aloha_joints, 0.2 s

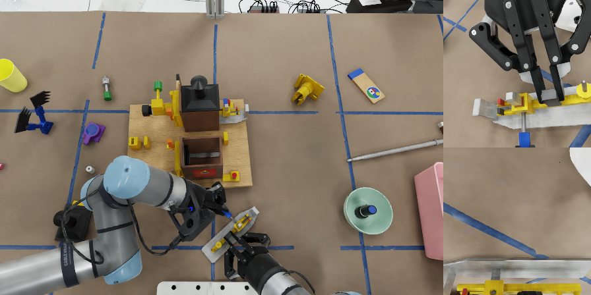R joints -6 -73 100 -38 50 219, 219 -47 46, 56 49 -67, -66 75 0, 16. L joints -20 -124 -84 -145 -114 56, 291 -26 42, -10 -60 -79, -60 67 -44, 11. Camera 187 -18 796, 35 -1 -94, 0 -100 1
[-0.348, -2.171, -1.460, -2.533, -1.987, 0.982, 0.13, -0.107, -1.276, 1.741, -0.657, 0.873, 3.822, 0.18]

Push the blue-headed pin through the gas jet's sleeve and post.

[-0.342, -2.173, -1.463, -2.527, -1.982, 0.982, 0.00, -0.107, -1.276, 1.741, -0.657, 0.873, 3.822, 0.00]
